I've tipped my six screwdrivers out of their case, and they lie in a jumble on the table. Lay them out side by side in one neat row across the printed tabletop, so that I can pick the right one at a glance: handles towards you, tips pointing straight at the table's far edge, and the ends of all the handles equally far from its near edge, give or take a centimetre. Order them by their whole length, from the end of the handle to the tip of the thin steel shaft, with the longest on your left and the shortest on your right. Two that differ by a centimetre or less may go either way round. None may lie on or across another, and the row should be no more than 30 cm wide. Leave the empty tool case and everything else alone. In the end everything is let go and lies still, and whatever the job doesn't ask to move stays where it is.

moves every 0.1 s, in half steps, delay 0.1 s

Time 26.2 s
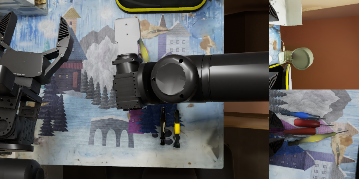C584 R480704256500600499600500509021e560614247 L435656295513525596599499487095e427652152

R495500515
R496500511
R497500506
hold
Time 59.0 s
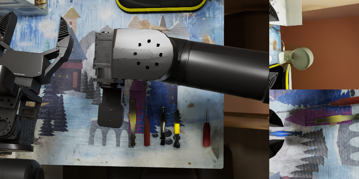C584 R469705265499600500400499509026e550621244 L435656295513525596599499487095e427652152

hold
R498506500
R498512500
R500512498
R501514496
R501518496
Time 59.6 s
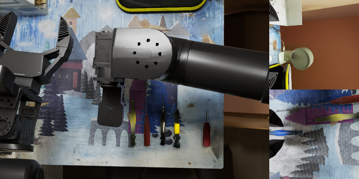C584 R469706265498600500400498509026e550621243 L435656295513525596599499487095e427652152

R501514496
R503514496
R500516498
R501514496
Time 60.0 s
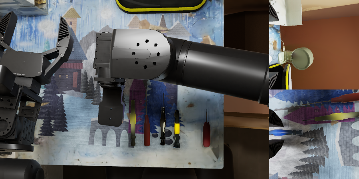C584 R469708265498600500400498509026e549622243 L435656295513525596599499487095e427652152

R501514496
R501516496
R503514496
R503510496
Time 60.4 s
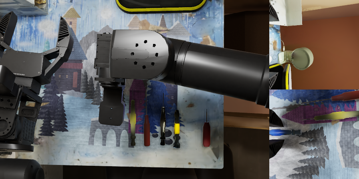C584 R469710265498600500400498509026e548622243 L435656295513525596599499487095e427652152

R501508496
R501506496500500500474
R501506496500500500474
R501504496500500500483
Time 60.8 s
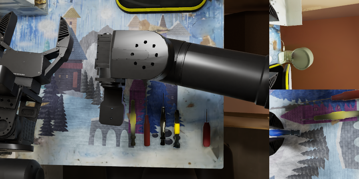C584 R469711265498600500400498509016e548623242 L435656295513525596599499487095e427652152

R500504498500500500487
R502504498500500500487
R502502498500500500487
R502496498
R502490498
R500486500
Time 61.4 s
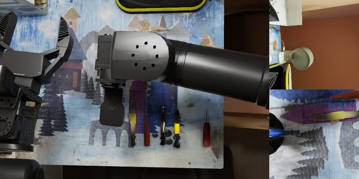C584 R469711265498600500400498509014e548623242 L435656295513525596599499487095e427652152

R500482502
R499482504
R499488506
R497494504
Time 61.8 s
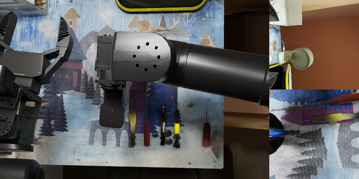C584 R469709264498600500400498509014e549622243 L435656295513525596599499487095e427652152

R499496504
R499496504
R499496504
R499496504
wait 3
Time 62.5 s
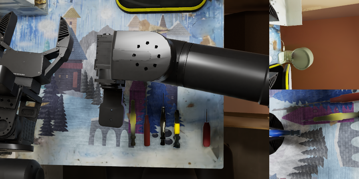C584 R469708265498600500400498509014e550622243 L435656295513525596599499487095e427652152

hold
R510484492
R519468483
R532472467500496500490
R542484457
R550496450498496500490
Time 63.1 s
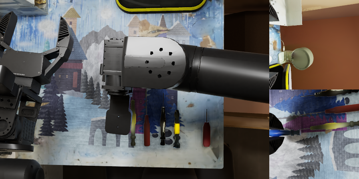C584 R474703261498600500400498509014e557622243 L435656295513525596599499487095e427652152

R548502446
R550504446498496500490
R550504446496494499490
R550504446496494499490
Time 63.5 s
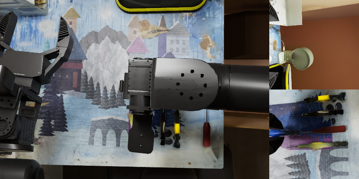C584 R483703253499600499400499507014e568623240 L435656295513525596599499487095e427652152

R550502448
R552504446
R551504444498496500490
R551504444496494499490
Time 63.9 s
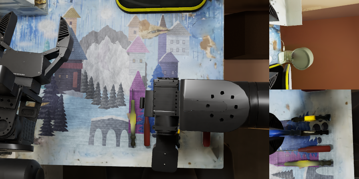C584 R494703244499600498400499505014e579623236 L435656295513525596599499487095e427652152

R550502446
R550508448498496500490
R548514446
R529510465
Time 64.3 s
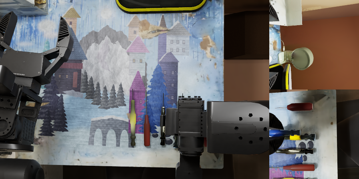C584 R506704233499600497400500503014e590622231 L435656295513525596599499487095e427652152

R517520475498498500490
R514530480
R514526480
R506520489
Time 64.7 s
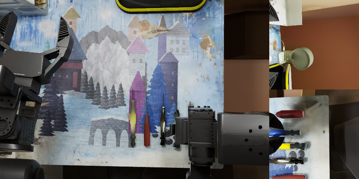C584 R510707228499600496400500502014e593623227 L435656295513525596599499487095e427652152

R501522494
R501516492498498500514
R499508492498498500509
R497504495498498500506
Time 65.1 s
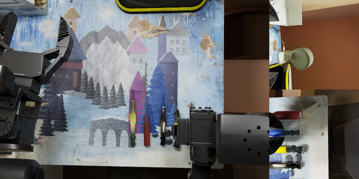C584 R511710228500600496400500502018e593623227 L435656295513525596599499487095e427652152

R497502495
R499502496
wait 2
R498490500
R500480500
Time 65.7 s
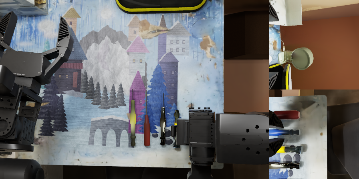C584 R511710227500600495400500501021e593623227 L435656295513525596599499487095e427652152

R500468502
R501462504
R499476506
R499492504
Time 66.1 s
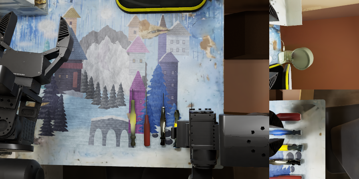C584 R510705227500600495400500501021e594622228 L435656295513525596599499487095e427652152

hold
hold
R502480502500502500523
R501462504500502500523
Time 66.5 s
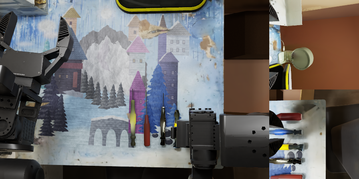C584 R510705227500600495400500500021e594622228 L435656295513525596599499487095e427652152

R497448506502500500517
R497444506502500500507
R497442506
R499442508
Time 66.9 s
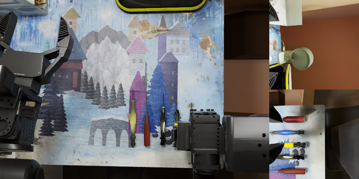C584 R510696227501600495400501501043e595619229 L435656295513525596599499487095e427652152

R499444506
R499446506
R499468504e503476515
R499490504e502482511
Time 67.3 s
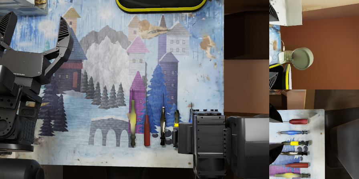C584 R510684228500600495400500501044e597616230 L435656295513525596599499487095e427652152

hold
hold
hold
hold
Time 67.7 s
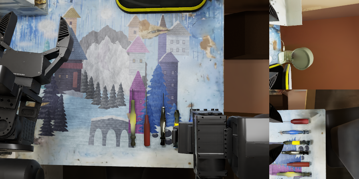C584 R510683229500600496400500501044e597614232 L435656295513525596599499487095e427652152

hold
hold
hold
hold
